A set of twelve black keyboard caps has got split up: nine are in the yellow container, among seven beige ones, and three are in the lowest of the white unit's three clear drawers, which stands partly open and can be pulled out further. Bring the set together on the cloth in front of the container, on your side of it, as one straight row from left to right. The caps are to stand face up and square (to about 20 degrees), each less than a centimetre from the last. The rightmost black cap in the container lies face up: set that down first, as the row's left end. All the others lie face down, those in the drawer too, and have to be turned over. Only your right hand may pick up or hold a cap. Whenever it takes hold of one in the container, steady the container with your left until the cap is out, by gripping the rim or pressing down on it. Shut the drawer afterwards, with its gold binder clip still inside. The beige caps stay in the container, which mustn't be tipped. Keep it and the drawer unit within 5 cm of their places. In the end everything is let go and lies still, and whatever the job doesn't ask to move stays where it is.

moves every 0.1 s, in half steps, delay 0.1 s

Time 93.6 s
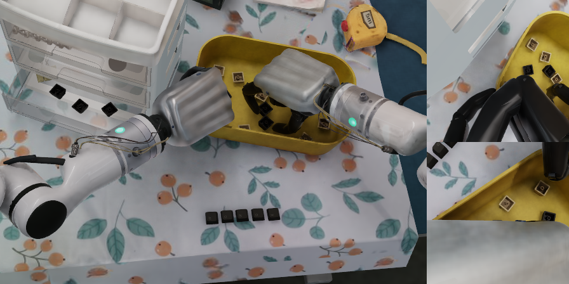C564 R544709361472592473426497568029e589607312 L516703361504592539591481536003e439627302

R502512502
R500514500
R500514500
R502510498498500498495
R502508498498500498495
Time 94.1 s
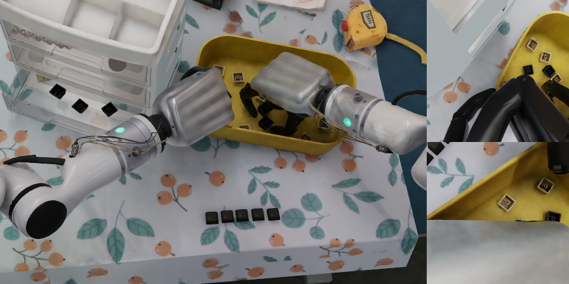C564 R544712361473592472426499568029e587610312 L516703361504592539591481536003e439627302

R502504500500500500495
R500502500500500500495
R502502498500500500495
R502502498500500500495
R502500498500500500495
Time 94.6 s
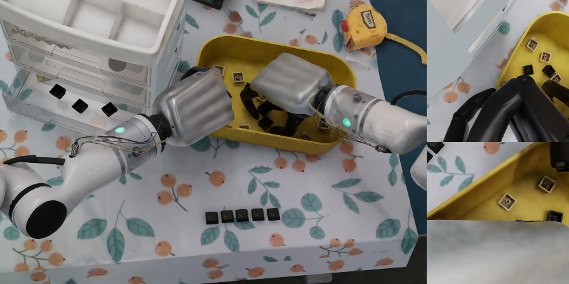C564 R544713361474592471426500567023e587610312 L516703361504592539591481536003e439627302

R500500500500500500495
R500500500500500500495
R500500500500500500495
R500500500500500500495
R500500500500500500495
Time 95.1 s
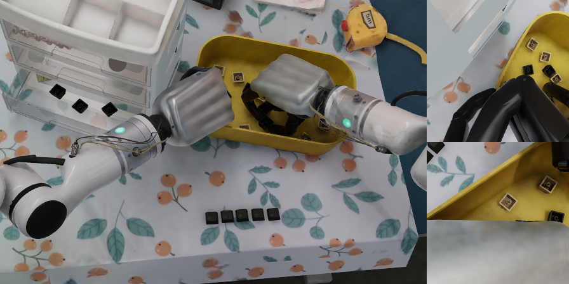C564 R544713361474592471426500567014e587609312 L516703361504592539591481536003e439627302

R500500500500500500495
R500476500509502489495
R500452500521506476507
R491422491521508476500
R488408479518508478500
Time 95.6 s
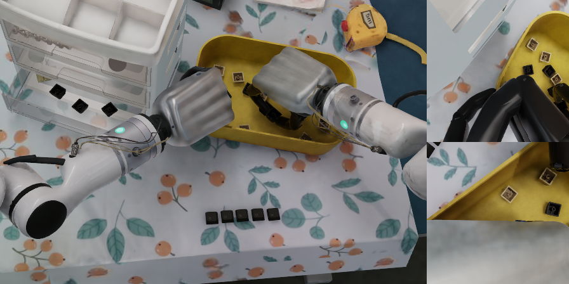C564 R546707362487598483428502569014e589603313 L516703361504592539591481536003e439627302

R502428460518508480500
R512454441518506482500
R518478440512506485500
R524490442512506485500
R530498441516506482500
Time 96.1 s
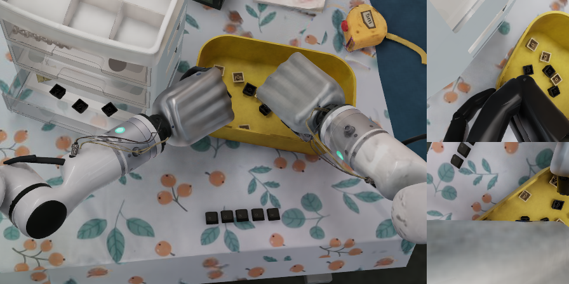C564 R550694352506600501432504573014e592594312 L516703361504592539591481536003e439627302

R525506436512506485500
R525508438514506485500
R531512439518506482500
R526516440514506483500
R524526444514508483500
